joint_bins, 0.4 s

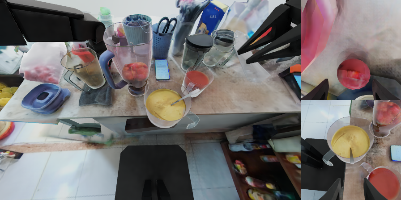R joints -82 68 67 -115 -112 46 68, 399 -182 257, -7 70 -71, 100 10 -1, 28. L joints 95 -37 -116 81 88 7 -72, 641 260 49, 9 19 -98, -62 -76 -21, 55. Torso joints 80. Base. Camera 217 25 381, 50 0 -86, -1 -100 0

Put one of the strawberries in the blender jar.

128 128 128 128 128 128 128 76 124 128 128 126 127 129 132 143 128 128 128 128
